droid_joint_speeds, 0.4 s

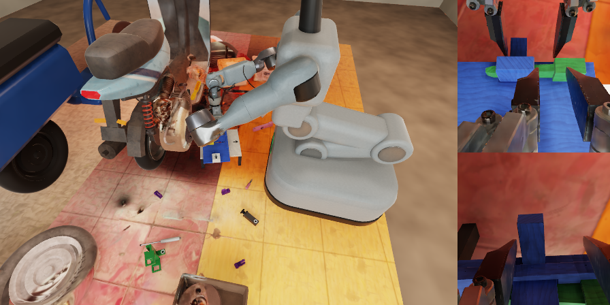R joints -37 57 -16 77 148 6 74, 413 -161 99, -8 24 -97, -94 -33 0, 51. L joints -1 -64 91 -89 -69 5 -7, 381 -118 154, 21 -68 -70, -94 -33 5, 20. Camera 63 880 1126, 16 -63 -76, -97 -25 0

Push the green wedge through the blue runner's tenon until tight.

[-0.55, -0.73, 0.41, 0.96, 0.31, -0.19, -0.44, 0.50, 0.46, 0.18, -0.20, -0.33, -0.31, -0.38, -0.74, 1.00]
